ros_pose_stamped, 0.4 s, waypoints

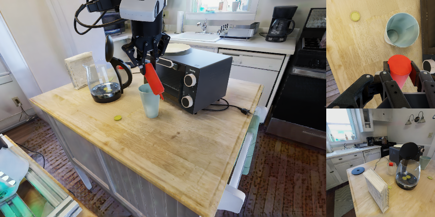R 401 -268 237, 22 25 -94, 92 -37 12, 34. Camera 33 -565 399, 69 47 -55, 54 -84 -4
pose: {position: {x: 0.4011, y: -0.2676, z: 0.2368}, orientation: {x: -0.812, y: -0.559, z: -0.164, w: 0.039}}
gripper: {position: 0.0338}

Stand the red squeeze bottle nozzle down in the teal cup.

pose: {position: {x: 0.4416, y: -0.2311, z: 0.2678}, orientation: {x: -0.794, y: -0.485, z: -0.330, w: 0.161}}
gripper: {position: 0.0005}
